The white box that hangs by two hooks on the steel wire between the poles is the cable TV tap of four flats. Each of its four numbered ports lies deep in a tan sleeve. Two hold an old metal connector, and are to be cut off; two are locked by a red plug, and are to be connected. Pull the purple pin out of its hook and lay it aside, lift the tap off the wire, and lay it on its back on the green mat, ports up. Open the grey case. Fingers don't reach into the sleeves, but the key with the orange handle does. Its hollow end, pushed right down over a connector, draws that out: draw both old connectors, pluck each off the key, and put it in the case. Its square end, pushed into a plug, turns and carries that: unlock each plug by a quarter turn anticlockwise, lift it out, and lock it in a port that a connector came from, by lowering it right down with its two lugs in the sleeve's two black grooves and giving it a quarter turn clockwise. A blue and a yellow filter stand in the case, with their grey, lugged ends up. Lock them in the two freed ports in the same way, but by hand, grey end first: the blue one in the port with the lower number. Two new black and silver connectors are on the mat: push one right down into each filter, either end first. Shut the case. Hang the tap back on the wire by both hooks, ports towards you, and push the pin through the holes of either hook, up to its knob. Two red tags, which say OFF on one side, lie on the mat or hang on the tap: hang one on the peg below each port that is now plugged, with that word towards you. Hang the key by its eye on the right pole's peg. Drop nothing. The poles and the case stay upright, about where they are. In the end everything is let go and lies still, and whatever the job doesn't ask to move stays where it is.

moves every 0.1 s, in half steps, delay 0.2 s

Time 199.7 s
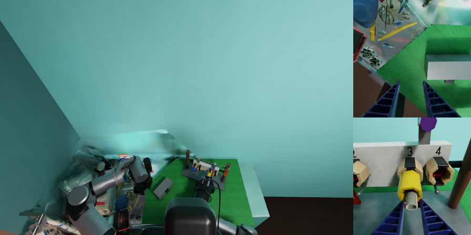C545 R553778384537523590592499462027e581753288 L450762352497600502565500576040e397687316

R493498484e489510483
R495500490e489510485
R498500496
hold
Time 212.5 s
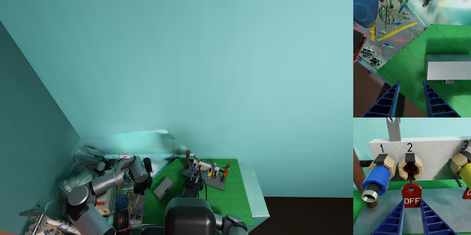C545 R536778390538522590592500461027e567751300 L450762352497600502565500576040e397687316

R507500514
R505502512
R505504512e498502498
R504504508
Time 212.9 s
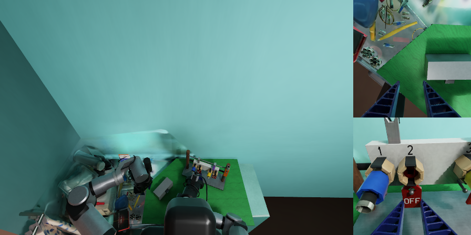C545 R537778393538522590592500461027e567751301 L450762352497600502565500576040e397687316

hold
hold
hold
hold
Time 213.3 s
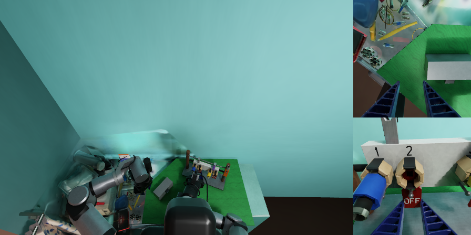C545 R538779394538522590592500461027e567751300 L450762352497600502565500576040e397687316

R498500500500500500514
R498500498500500500514
R490504471500500500511
R483510451
R480510457
R492504466
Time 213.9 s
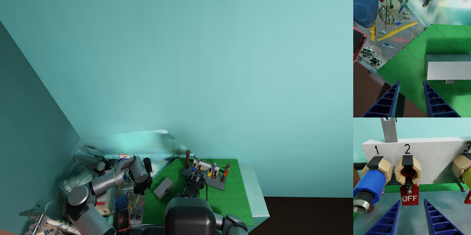C545 R536780389538522590592500461039e567752299 L450762352497600502565500576040e397687316

R500500466
R500502468
R501500474e502514470
R501500478e500514470
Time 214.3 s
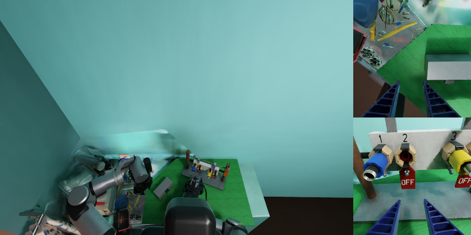C545 R536780383538522590592500461039e567754295 L450762352497600502565500576040e397687316

R501504482
R499500486
R501500484
R501500482
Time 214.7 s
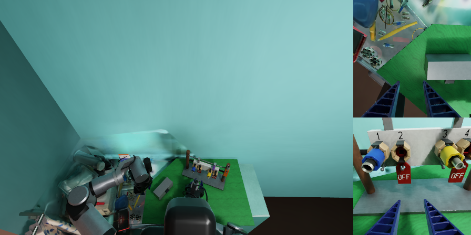C545 R536780379538522590592500461039e567756290 L450762352497600502565500576040e397687316

R501500486e497508478
R500500494e495508480
hold
hold
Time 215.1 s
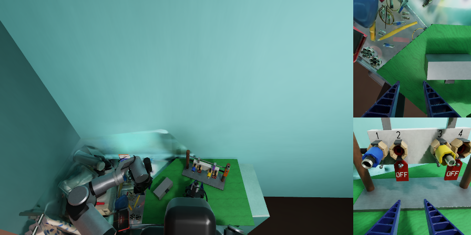C545 R536781377538522590592500461039e567757288 L450762352497600502565500576040e397687316

hold
hold
hold
hold
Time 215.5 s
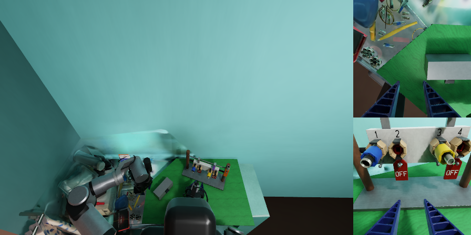C545 R536781377538522590592500461039e567757287 L450762352497600502565500576040e397687316

hold
hold
hold
hold
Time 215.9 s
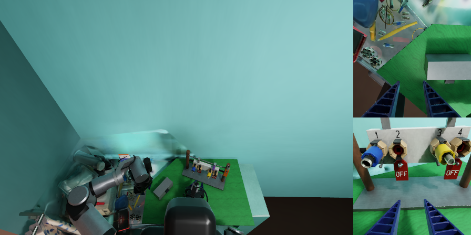C545 R536780377538522590592500461039e567757287 L450762352497600502565500576040e397687316

hold
hold
hold
hold
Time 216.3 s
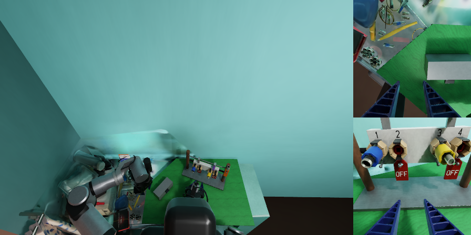C545 R536780377538522590592500461039e567757287 L450762352497600502565500576040e397687316

hold
hold
hold
hold
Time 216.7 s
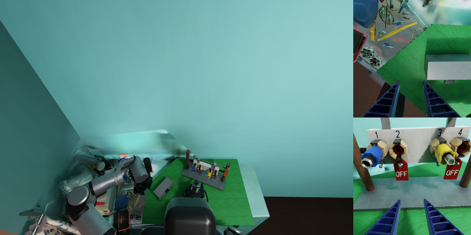C545 R536780377538522590592500461039e567757287 L450762352497600502565500576040e397687316

done
